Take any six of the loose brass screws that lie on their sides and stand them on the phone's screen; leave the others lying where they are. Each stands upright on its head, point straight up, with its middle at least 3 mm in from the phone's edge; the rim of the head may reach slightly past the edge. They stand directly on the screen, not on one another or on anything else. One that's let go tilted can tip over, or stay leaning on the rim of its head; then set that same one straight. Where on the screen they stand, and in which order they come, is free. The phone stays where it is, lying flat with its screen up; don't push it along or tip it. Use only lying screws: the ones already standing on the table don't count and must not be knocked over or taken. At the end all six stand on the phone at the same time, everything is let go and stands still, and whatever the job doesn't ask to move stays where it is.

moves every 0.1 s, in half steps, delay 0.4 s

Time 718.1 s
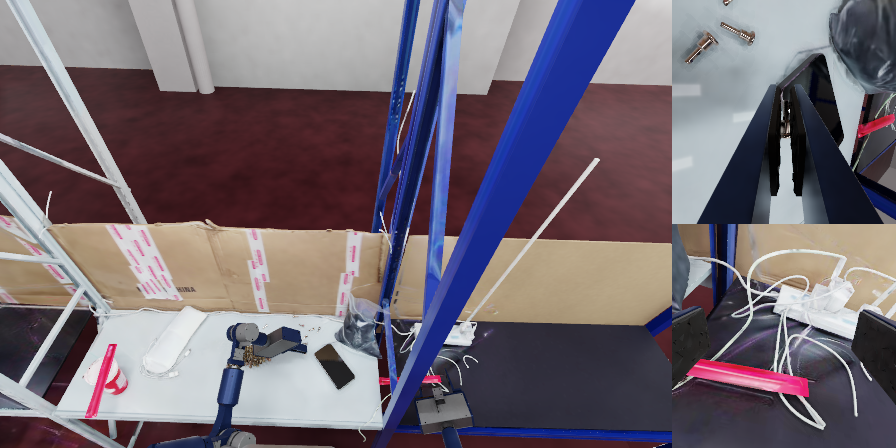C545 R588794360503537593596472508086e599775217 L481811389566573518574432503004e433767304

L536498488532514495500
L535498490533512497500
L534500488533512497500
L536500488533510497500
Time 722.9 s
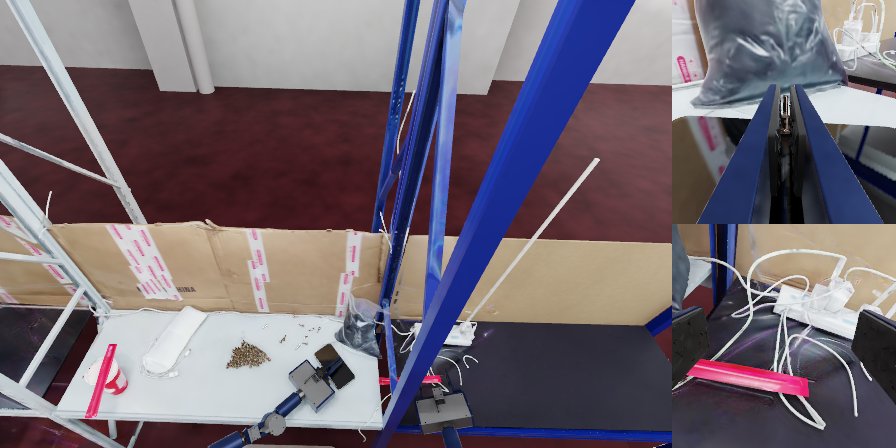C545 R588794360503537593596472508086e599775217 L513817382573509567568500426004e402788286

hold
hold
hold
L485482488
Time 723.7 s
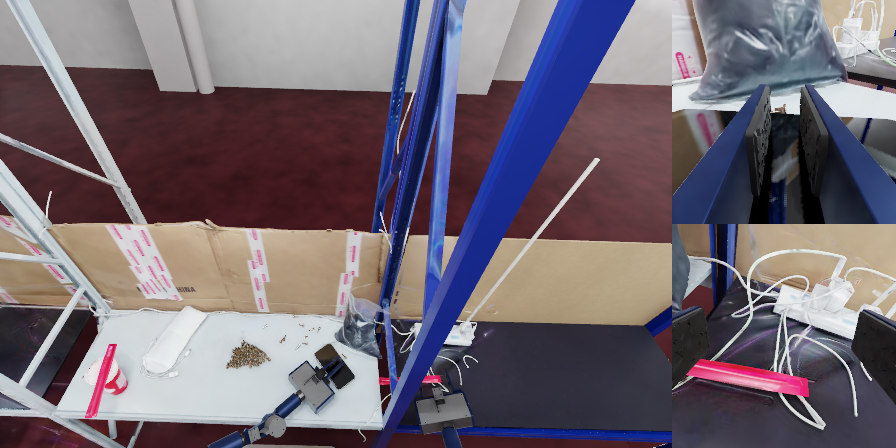C545 R588794360503537593596472508086e599775217 L512818381574509567567501426016e403788284

L489498500466512501500
L486496507465510502500e544482517
L482494510465510502500
L476494515466508501500
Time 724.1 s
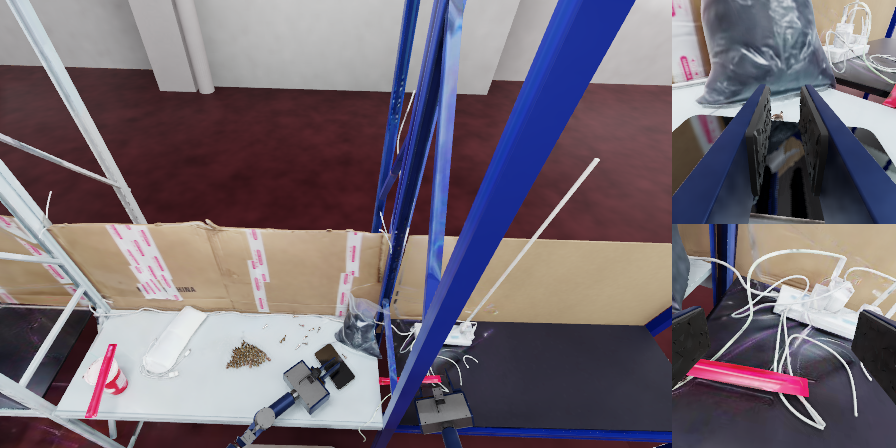C545 R588794360503537593596472508086e599775217 L509814378576516563564494424016e415788268

L476492515466508501500
L472494518465506502500
L469492519465506502500
L467492520465504502500
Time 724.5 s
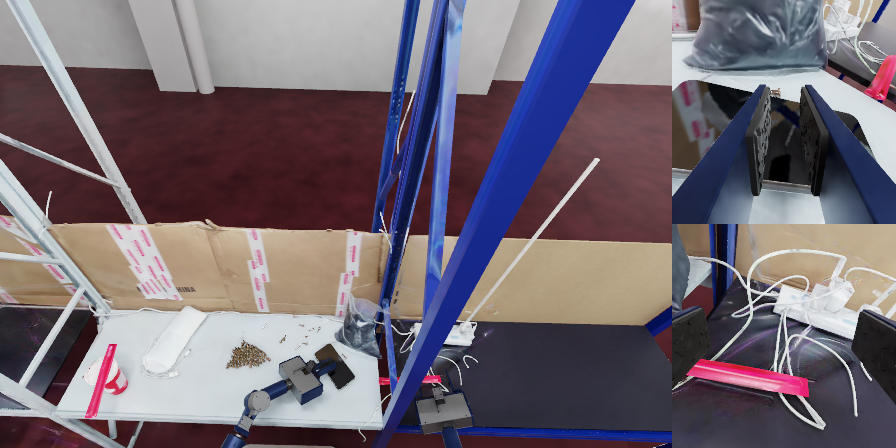C545 R588794360503537593596472508086e599775217 L505815378581533549558472424016e425784270

L464494523463502504500
L462494526463500504500
L459492527466498506500
L457494528467496507500
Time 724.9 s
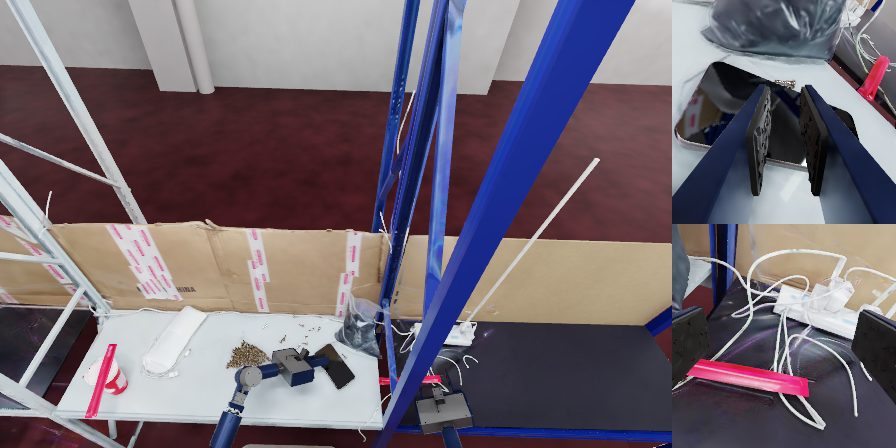C545 R588794360503537593596472508086e599775217 L498813381582545535555452432016e425782283

L456496526465492508500
L455494528465490508500
L455494528468488511500
L454496531470486512500
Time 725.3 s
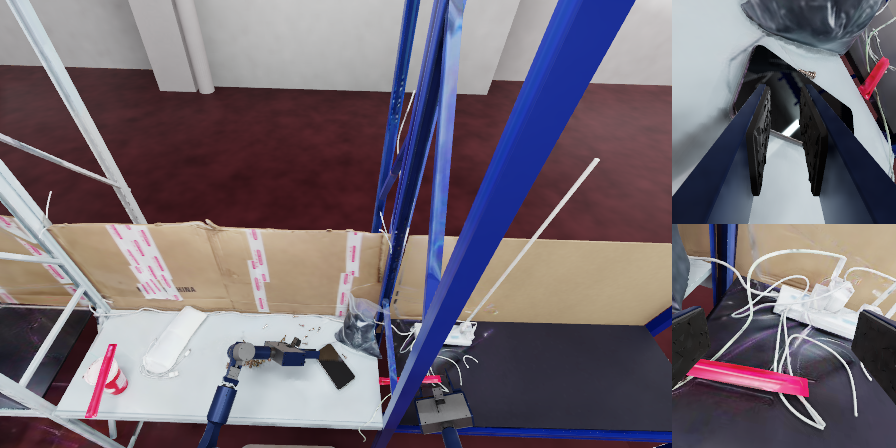C545 R588794360503537593596472508086e599775217 L490813386580556521558437448016e422777299

L455498528470484512500
L455498528470482512500
L457496530473478514500
L457498528476476515500
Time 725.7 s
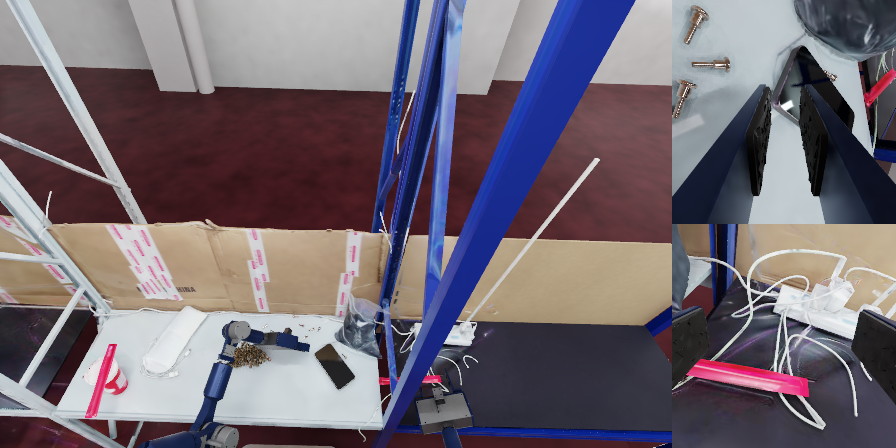C545 R588794360503537593596472508086e599775217 L480813391574566511566430472016e418770312

L458498525477476514500
L458500525477474514500
L460500526479472514500
L462500526482472515500
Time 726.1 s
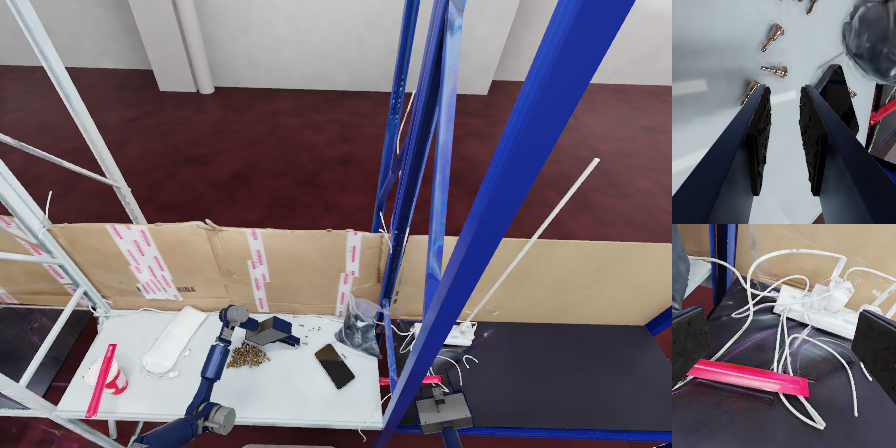C545 R588794360503537593596472508086e599775217 L470813397566575506575434498016e415762321

L464500523484472514500
L466500523486470513500
L469502519486468513500
L469502519486468513500
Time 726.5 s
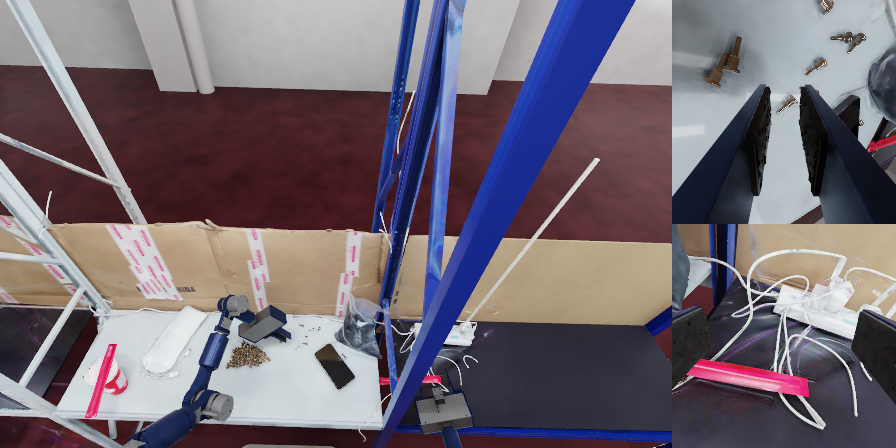C545 R588794360503537593596472508086e599775217 L461814401557582504579444525016e414756327

L471502519488468513500
L472500518489466512500
L474502517492466513500
L476502517492466513500
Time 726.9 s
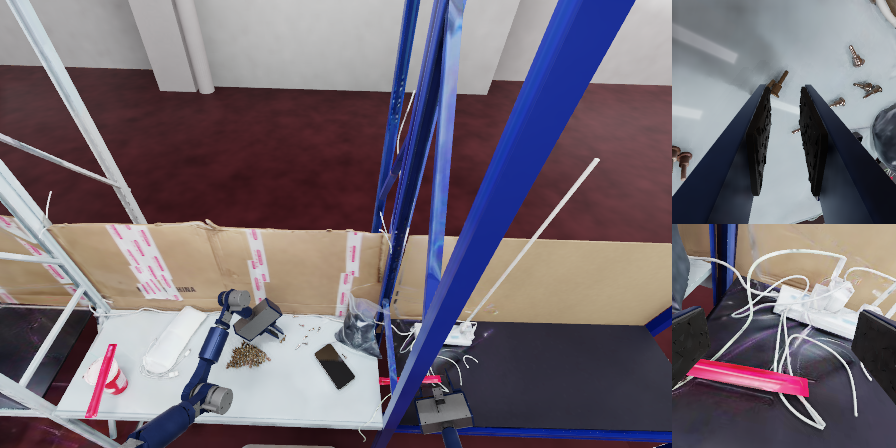C545 R588794360503537593596472508086e599775217 L453815405546589506575457550016e414751330

L477502514493466511500
L479502514495466510500
L481504513495464510500
L481502513495464510500
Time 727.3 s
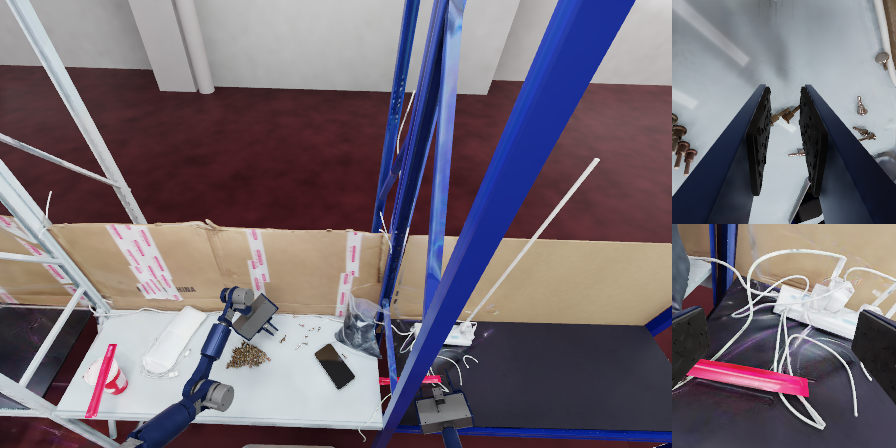C545 R588794360503537593596472508086e599775217 L448815408536593508563470572016e415749331

L483502512495464510500
L485502512497466510500
L485502512499466509500
L486502509499464509500
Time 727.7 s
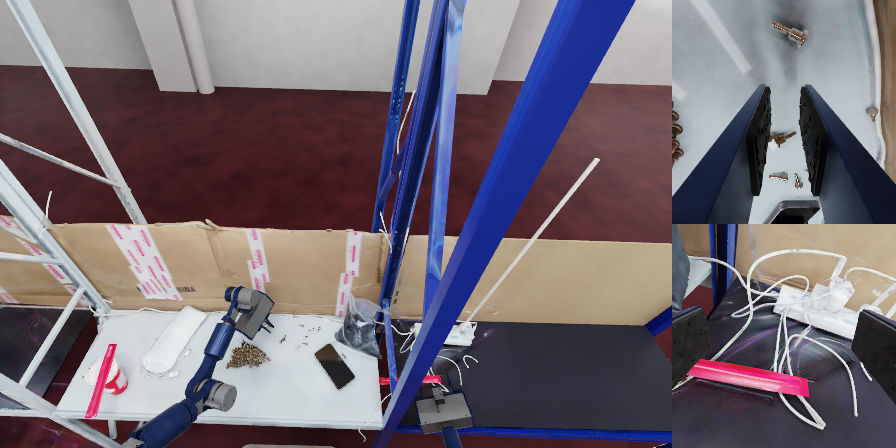C545 R588794360503537593596472508086e599775217 L443816411525596512542478588016e417748331

L488502508501464508500
L491502510501464508500
L490504508501464508500
L490502508503464508500
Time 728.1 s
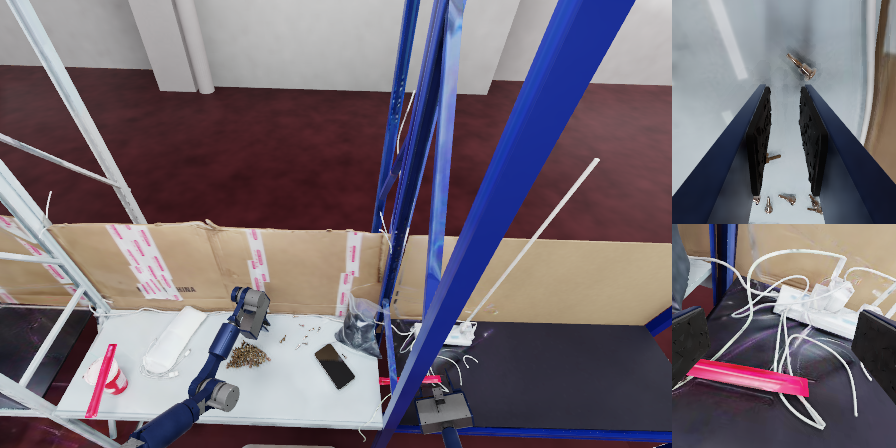C545 R588794360503537593596472508086e599775217 L440817413515598515518483597016e420746331

L492502507502464506500
L494502506504464505500
L496502506505464507500
L497504503505464507500
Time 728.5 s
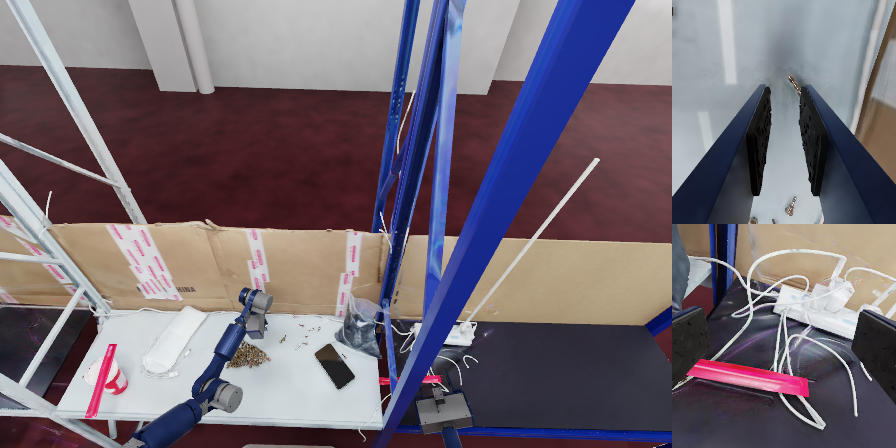C545 R588794360503537593596472508086e599775217 L437818414504598517491483598016e422745330

L498502505504464505500
L498502505506464504500
L498498505506480504500
hold
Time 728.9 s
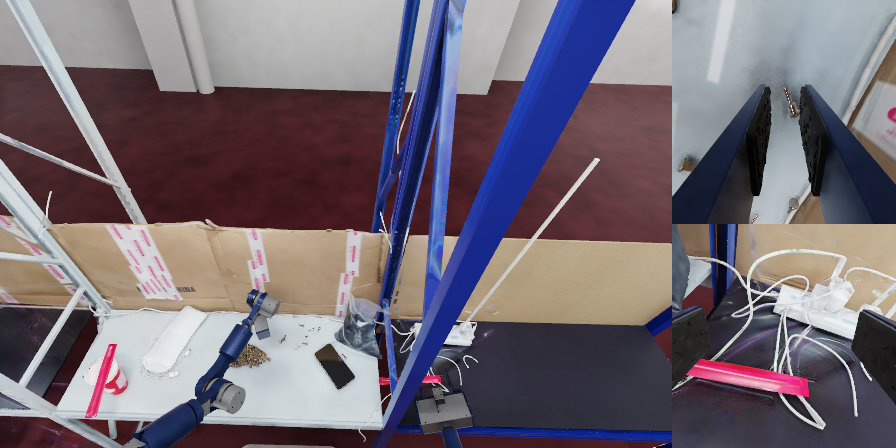C545 R588794360503537593596472508086e599775217 L436819415494598519464480591016e425743330

hold
hold
hold
L497506503500504500500
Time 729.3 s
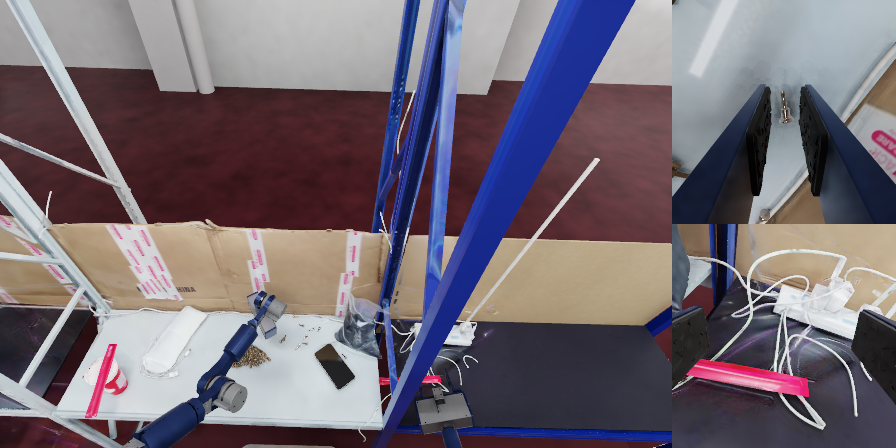C545 R588794360503537593596472508086e599775217 L436819415487597520447476582016e426741331

L494510502
L496510501498504501500
L496510501498506501500
L497508503
L499510503
L499508503
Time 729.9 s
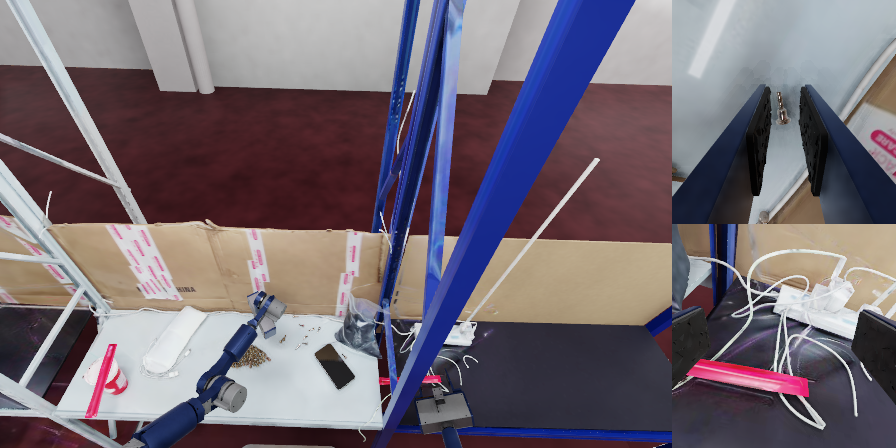C545 R588794360503537593596472508086e599775217 L435820416487597521449476583016e426741331

L499504503500498500495
L501500502500500500495
L498500501500500500493
L498500501500500500494
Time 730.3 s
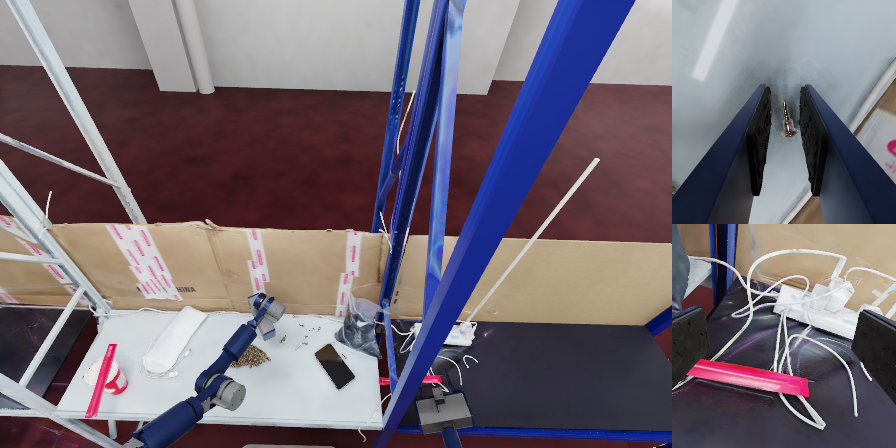C545 R588794360503537593596472508086e599775217 L435823416488597520452477584016e425740332

L500500500500500500495
hold
hold
hold
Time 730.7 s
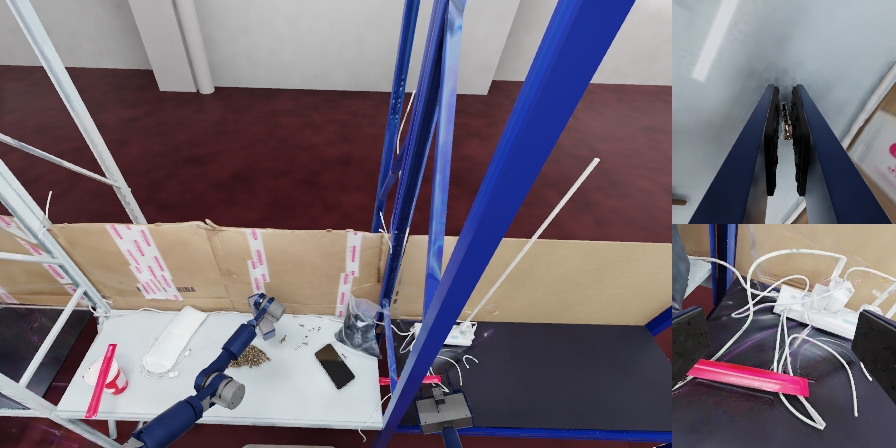C545 R588794360503537593596472508086e599775217 L435823416487597520451477584006e425739332

hold
hold
hold
hold
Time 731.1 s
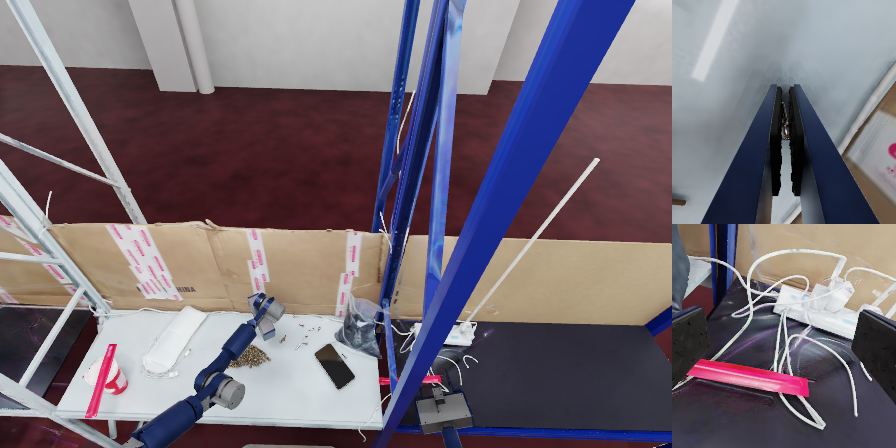C545 R588794360503537593596472508086e599775217 L435823416487597520451477584002e425739332

hold
hold
hold
hold
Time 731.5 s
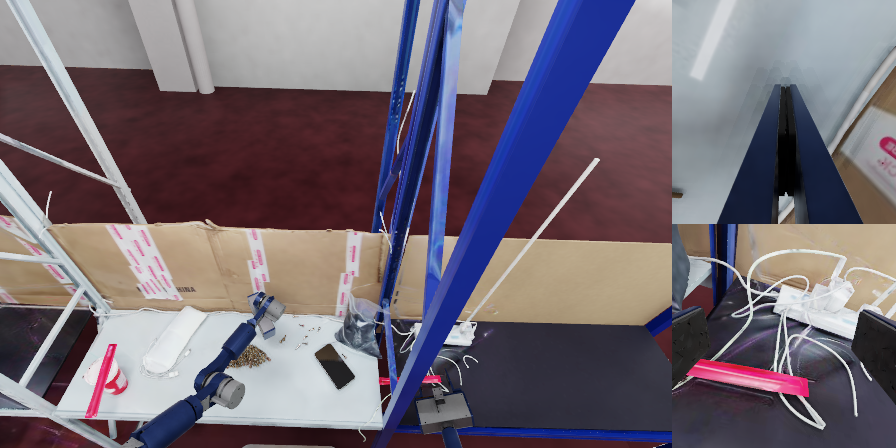C545 R588794360503537593596472508086e599775217 L435822417488597520451476584000e425739333

L500496500500500500515
L502494499500500500515
L503486497500500500506
L502476495
L514476504504494486500
L524480515507490470500
L520490514506492475500
L513502506504494486500
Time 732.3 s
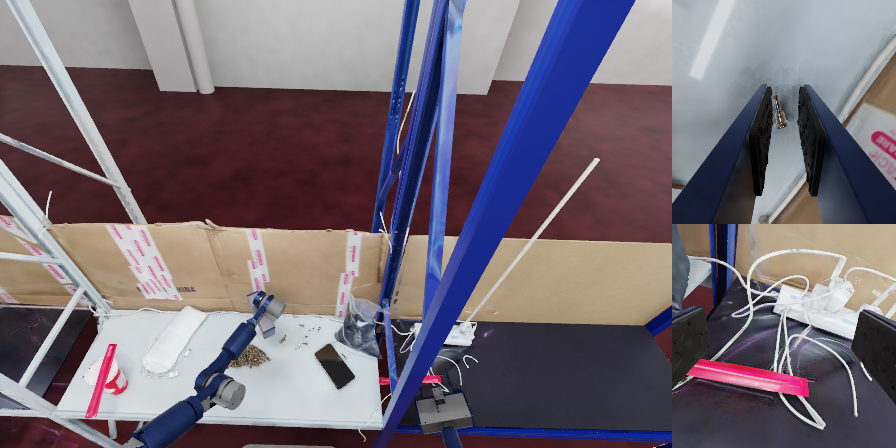C545 R588794360503537593596472508086e599775217 L435820417488597521451476584015e425740332

L510504505500496489500
L508502506500496489500
L507500508502496489500
L508502506502496489500
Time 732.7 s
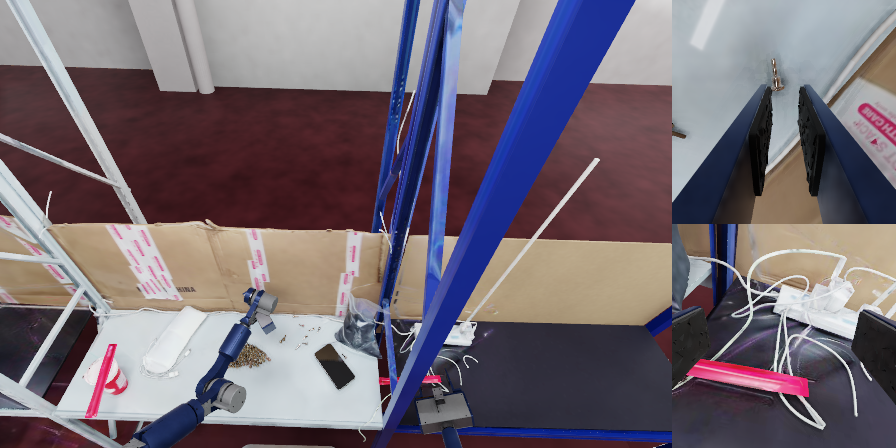C545 R588794360503537593596472508086e599775217 L439816419501597524443481580015e425744330

L505502502
Le508494499
hold
hold
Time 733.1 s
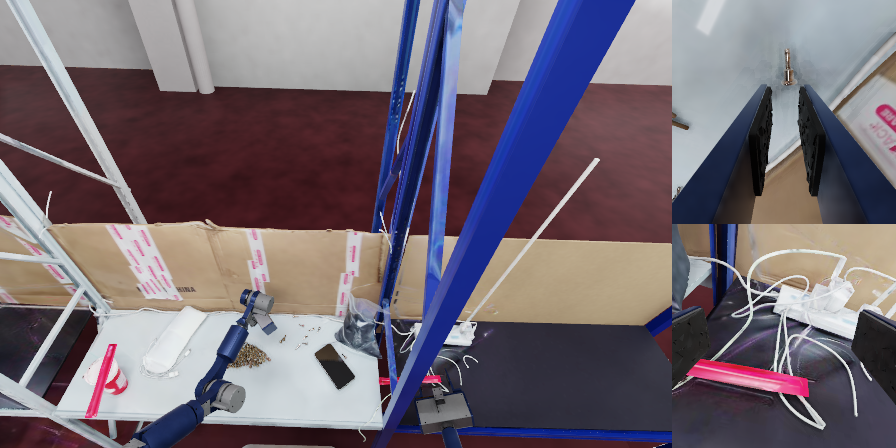C545 R588794360503537593596472508086e599775217 L441817420509596525439486578015e425745329

hold
hold
hold
hold
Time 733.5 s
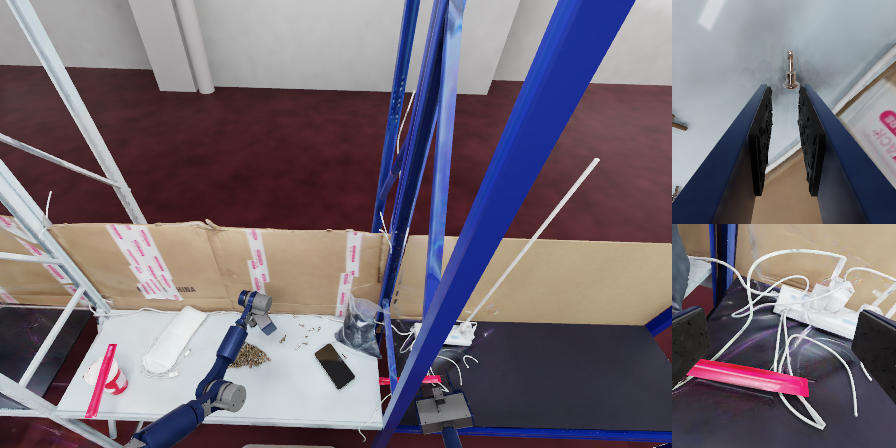C545 R588794360503537593596472508086e599775217 L441819419510596524438487578015e425745329

L498504501501496502500
L497510503501490502500
L499512503500494500500
L498510501
L498508501
L498510501
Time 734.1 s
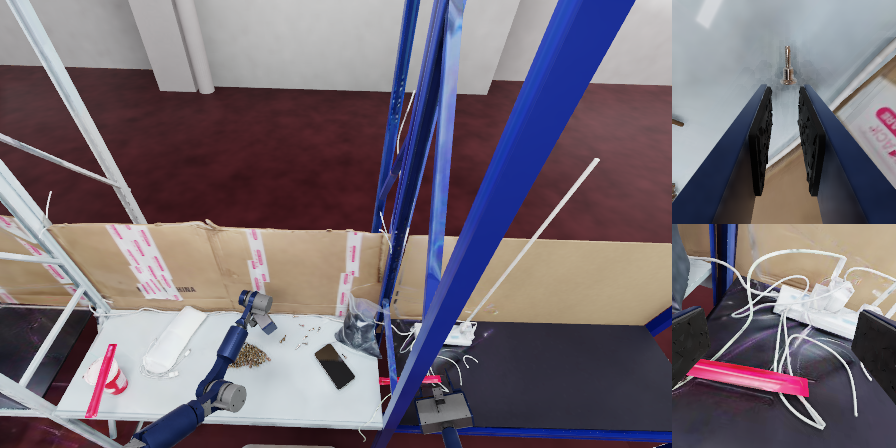C545 R588794360503537593596472508086e599775217 L441818420510596525436486576015e425745329

L498510501
L498510501
L500504500500500500495
L500500500500500500495
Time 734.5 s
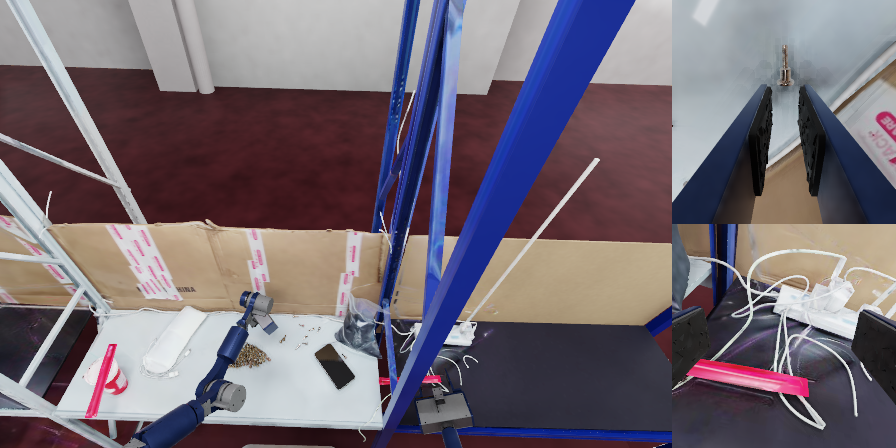C545 R588794360503537593596472508086e599775217 L441820421509596526435486575015e425745329

L500500500500500500494
L500500500500500500494
L500500500500500500495
hold
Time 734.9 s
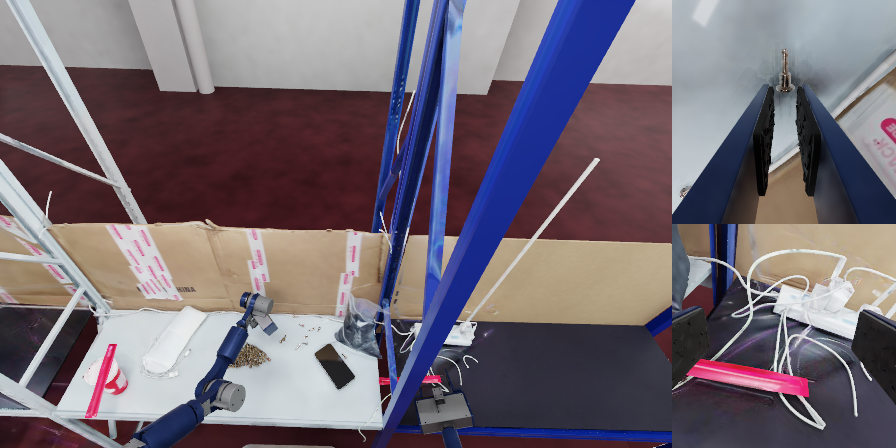C545 R588794360503537593596472508086e599775217 L440821421509596526436486575012e425745329

hold
hold
hold
hold
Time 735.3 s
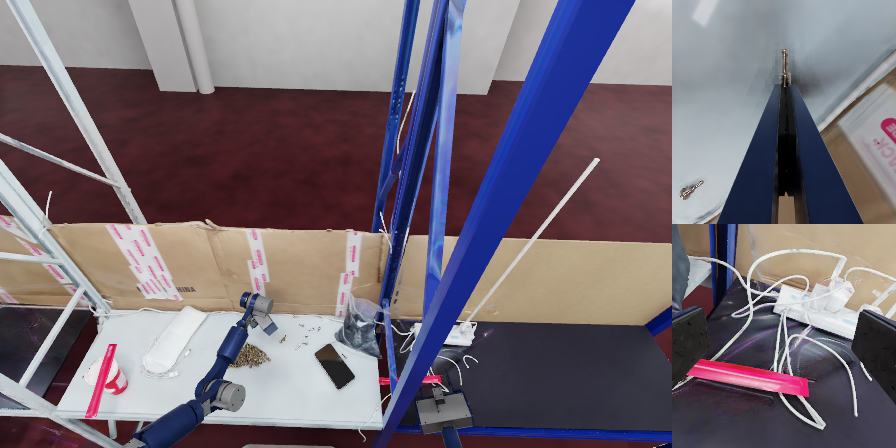C545 R588794360503537593596472508086e599775217 L440821421509596526436486575000e425745329

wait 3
L500498500500500500515
L500494500500500500515
L502484499500500500506
L503474497
L502480499
L501488502
L501494502
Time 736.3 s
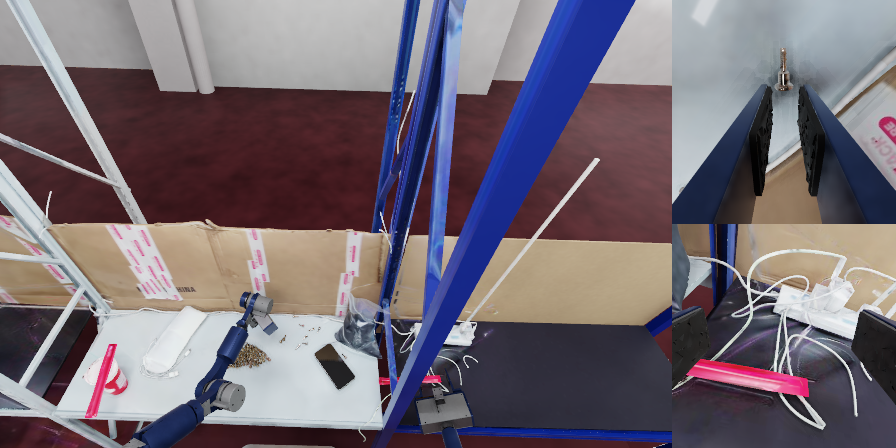C545 R588794360503537593596472508086e599775217 L440821421509596526435486575015e425745329

hold
hold
hold
hold
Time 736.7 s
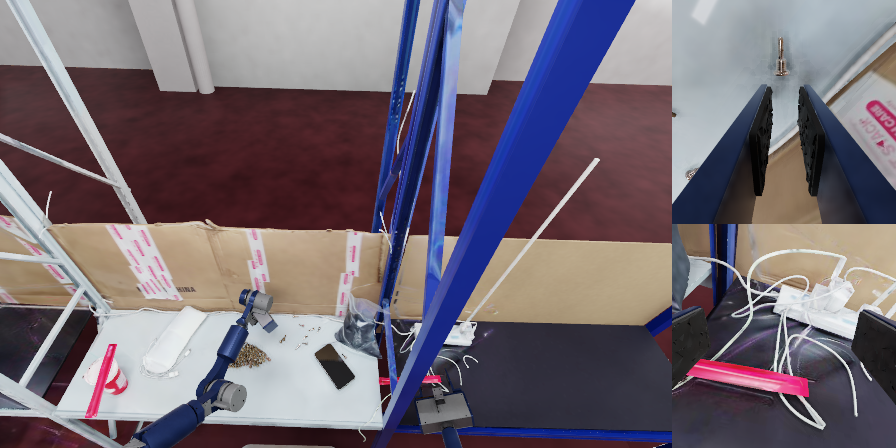C545 R588794360503537593596472508086e599775217 L441817421509596527435485575015e426744329

L499506496498498501500
L497510497497496499500
L496512499
L496510499
L500508500
L500510500
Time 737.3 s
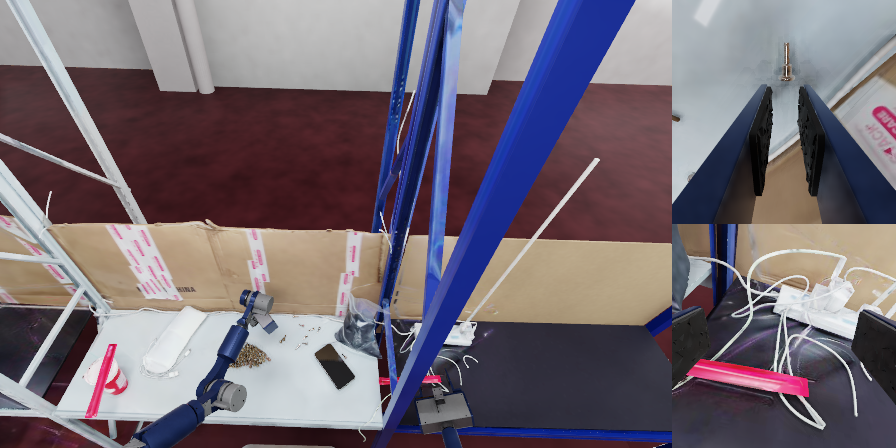C545 R588794360503537593596472508086e599775217 L441818420509596525435486575015e426744329

L498510501
L498510501
L498504501500500500495
L500500500500500500495
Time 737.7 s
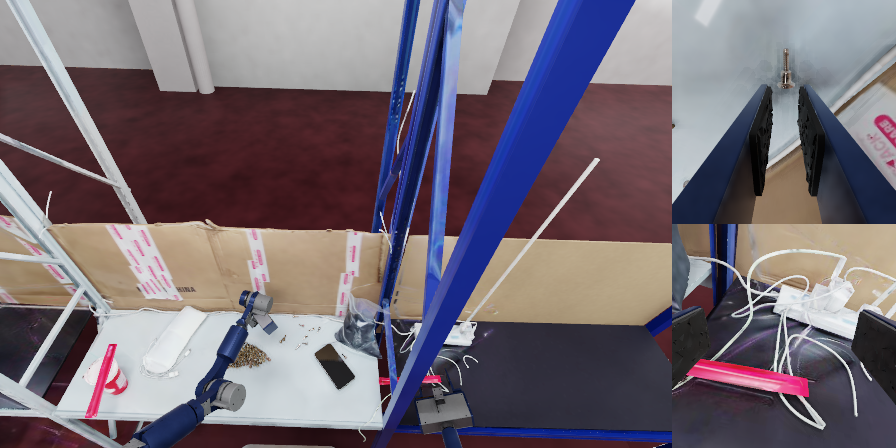C545 R588794360503537593596472508086e599775217 L440820420509596525434487574015e425744330

L500500500500500500494
L500500500500500500494
L500500500500500500495
hold
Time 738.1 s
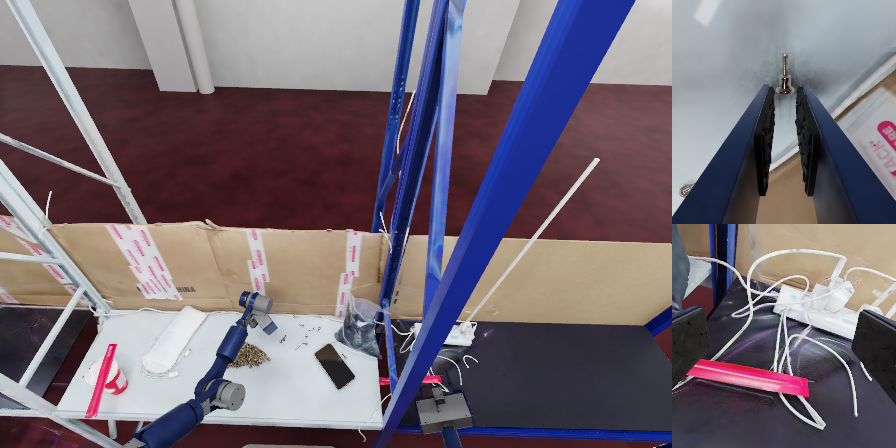C545 R588794360503537593596472508086e599775217 L440821420509596525434487574011e424744330

hold
hold
hold
L500500500500500500505
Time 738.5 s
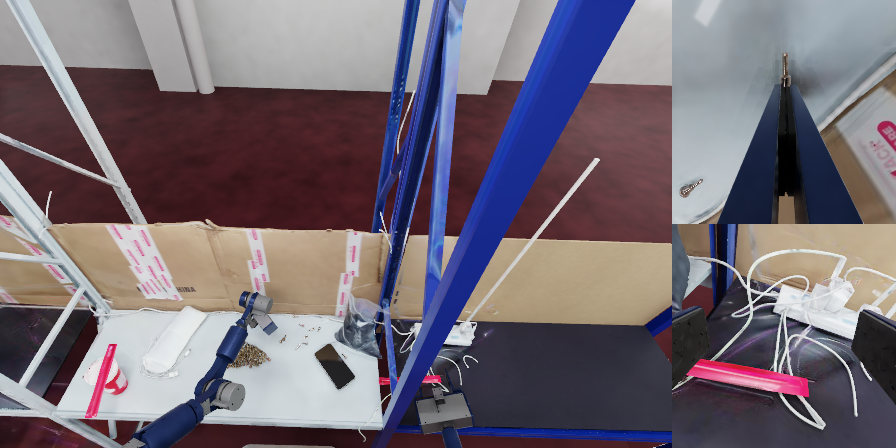C545 R588794360503537593596472508086e599775217 L440821420509596525434487574000e424744330

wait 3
L500498500500500500515
L500494500500500500515
L502484499500500500506
L503476497
L497480499496500495500
L493490498490500491500
L494492500494500494500
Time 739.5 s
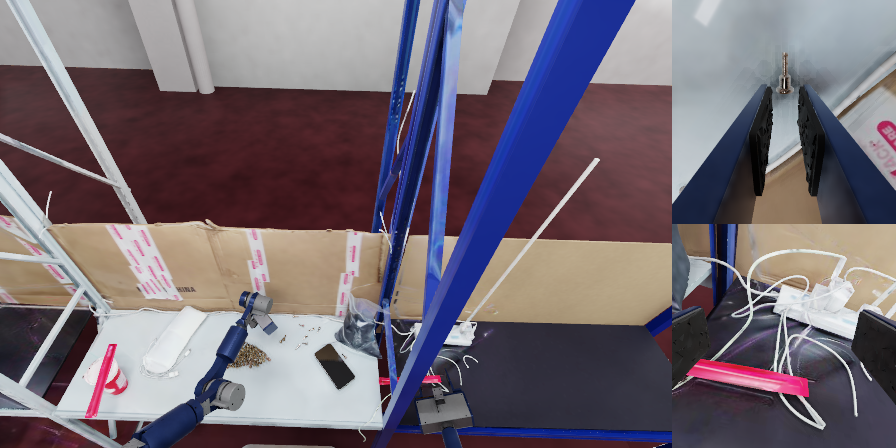C545 R588794360503537593596472508086e599775217 L440820420509596525434487574015e424744330

L498496501
hold
hold
hold
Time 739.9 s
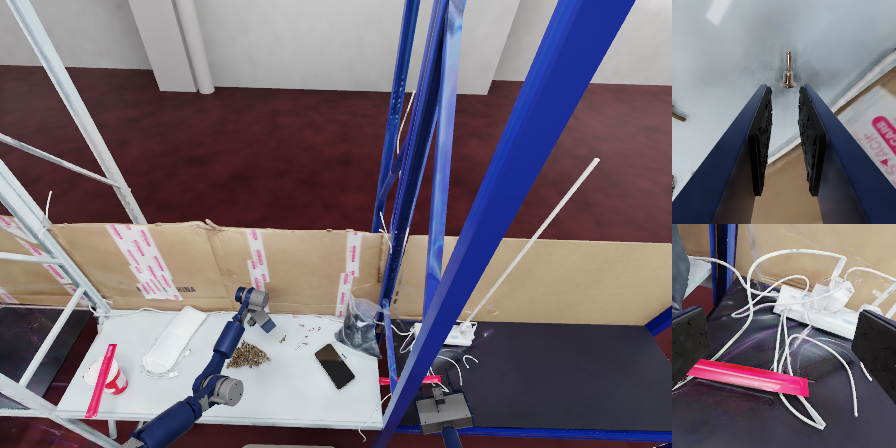C545 R588794360503537593596472508086e599775217 L439817420513597522434492574015e423742331

L499504498
L498508494
L499512496
L499514498
L498510501
L498508501
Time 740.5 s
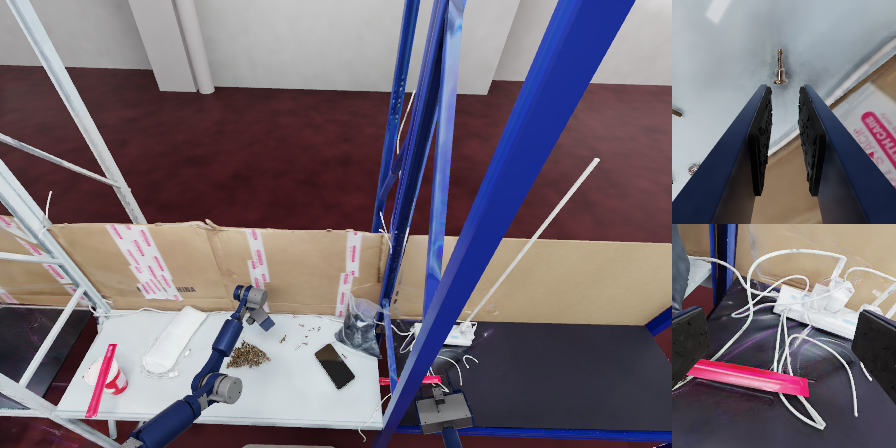C545 R588794360503537593596472508086e599775217 L439817420513597522434492575015e423741332

L498508501
L500510500
L500506500500500500495
L500500500500500500495
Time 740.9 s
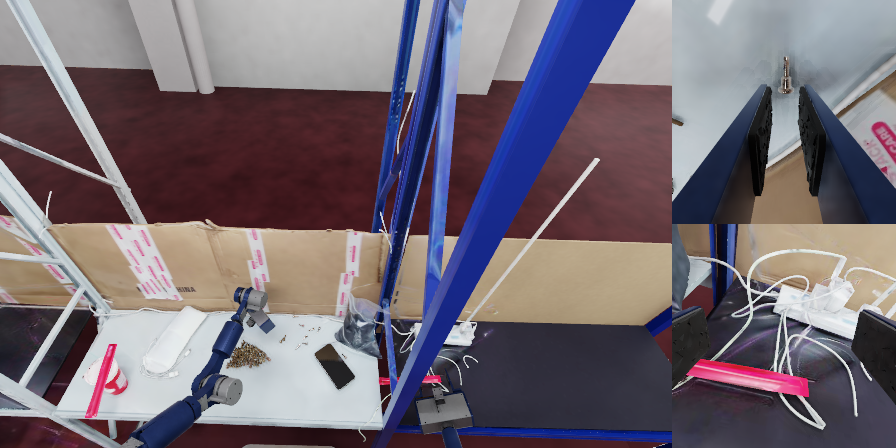C545 R588794360503537593596472508086e599775217 L439819419513597521434493575015e422742332

L500500500500500500493
L500500500500500500494
L500500500500500500495
hold
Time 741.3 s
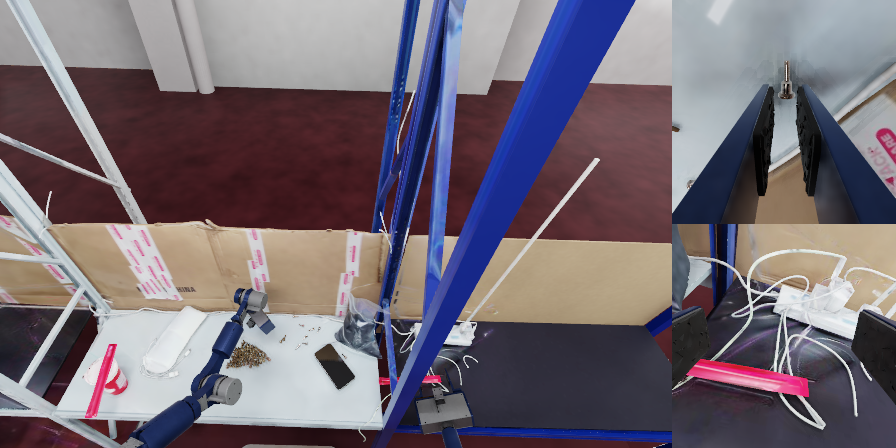C545 R588794360503537593596472508086e599775217 L439820419513597521434493575012e422742332

hold
hold
hold
L500500500500500500505
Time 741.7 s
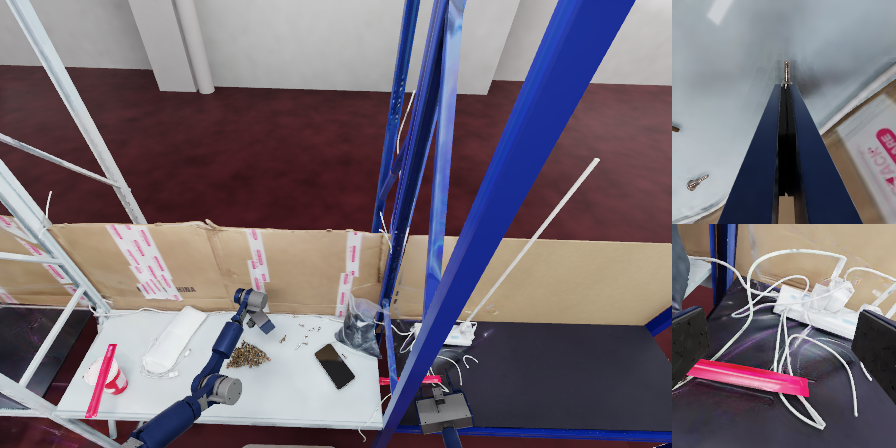C545 R588794360503537593596472508086e599775217 L439820419513597521434493575000e422743331

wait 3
L501498504505502490518
L505496507508502480518
L506500504509500476506
L508498506510500475500
L503500501504500486500
hold
hold
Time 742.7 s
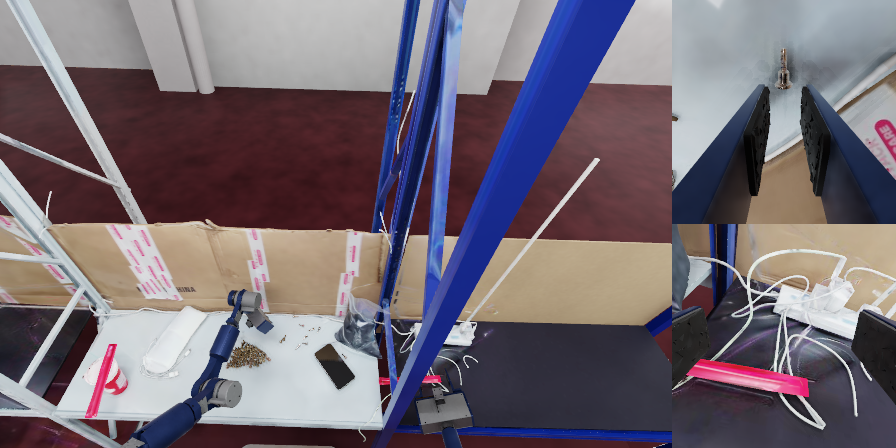C545 R588794360503537593596472508086e599775217 L440820421523594525435496576018e422746330

hold
hold
hold
hold
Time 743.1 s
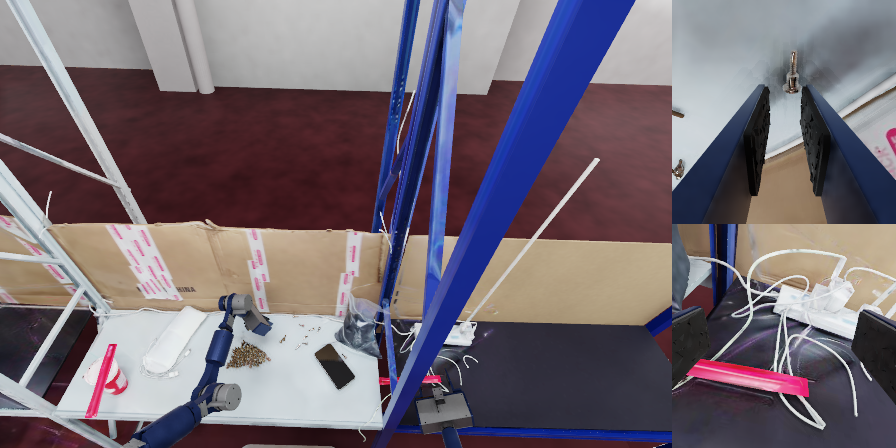C545 R588794360503537593596472508086e599775217 L441821420531591527435500576018e421750328

L501508502502502499507
L502512506502502499507
L502512506
L501506504
L500506500
L500508500
L500510500
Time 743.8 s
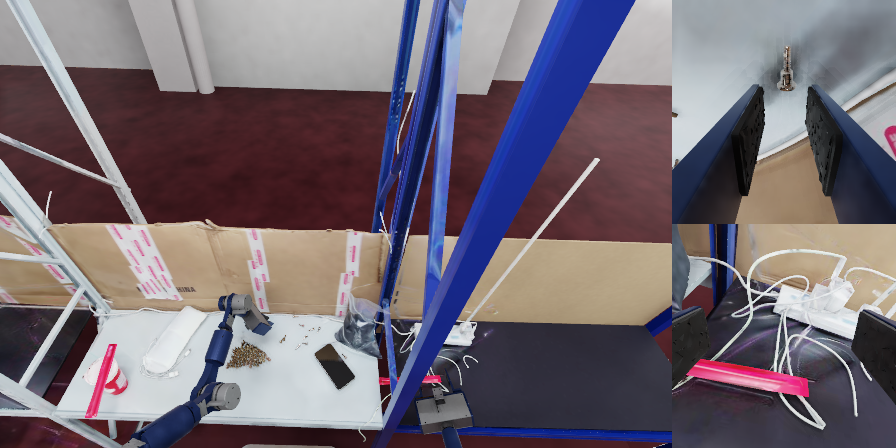C545 R588794360503537593596472508086e599775217 L441822421532591527435500576024e421750328

L498508501
L498504501
hold
hold
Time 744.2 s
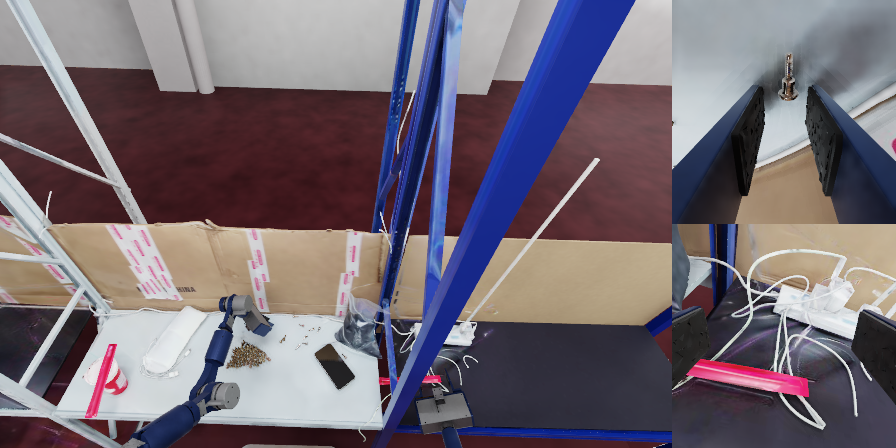C545 R588794360503537593596472508086e599775217 L441823421532591527435500576024e420750328

hold
L501500502500502500495
L500500500500502500495
L500500500500500500489
L500500500500500500489
L500500500500500500492
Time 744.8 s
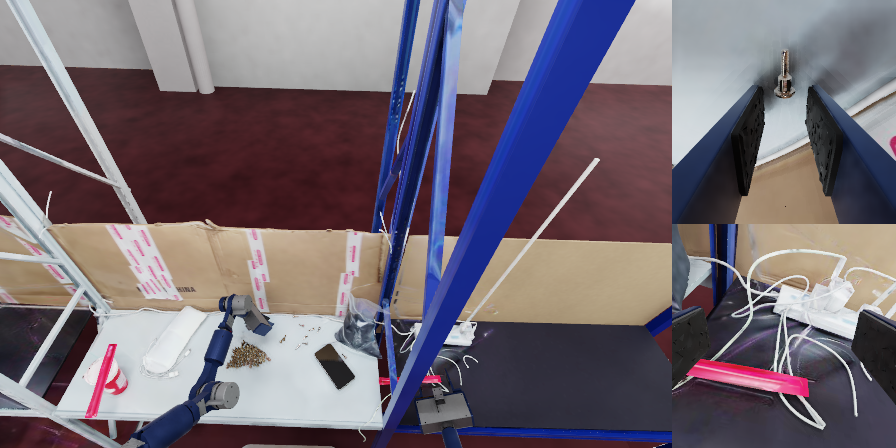C545 R588794360503537593596472508086e599775217 L441823422532591527435500576023e420749329

L500500500500500500494
L500500500500500500495
L500500500500500500495
L500500500500500500495
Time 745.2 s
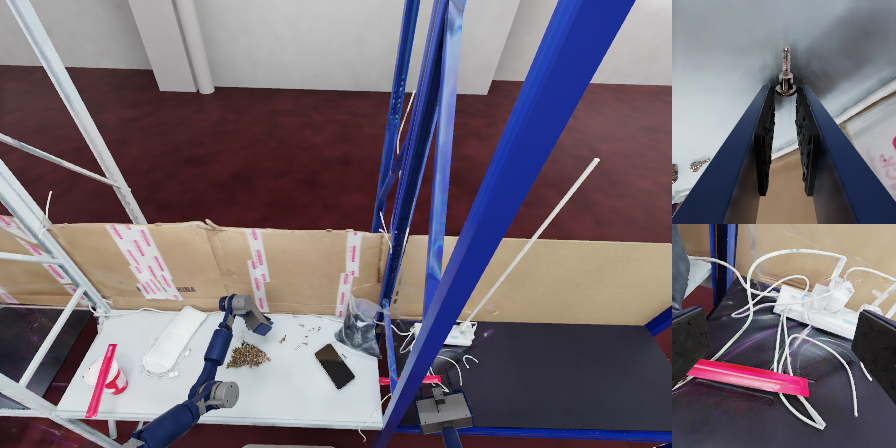C545 R588794360503537593596472508086e599775217 L441823422533590527435500576011e419749329

L500500500500500500505
hold
hold
hold
L509478484494512500500
